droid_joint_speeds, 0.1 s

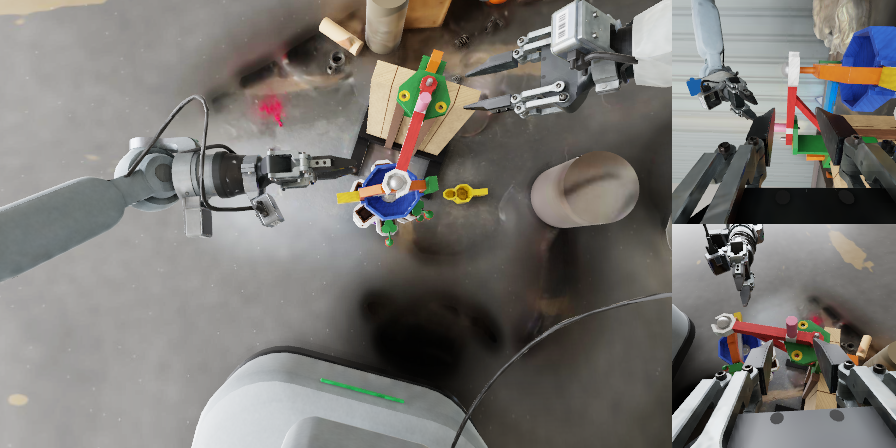R joints 23 47 -62 76 52 -10 -68, 516 -28 489, -13 76 -64, 99 17 0, 40. L joints 12 -21 66 -92 50 -30 -50, 404 106 413, 28 -96 2, -3 -3 -100, 38. Camera 289 69 967, 5 7 -100, 23 -97 -5

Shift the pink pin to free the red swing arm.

[0.00, 0.00, 0.00, 0.00, 0.00, 0.00, 0.00, 0.59, -0.07, -0.06, -0.03, 0.04, 0.07, -0.01, 0.05, 0.63]
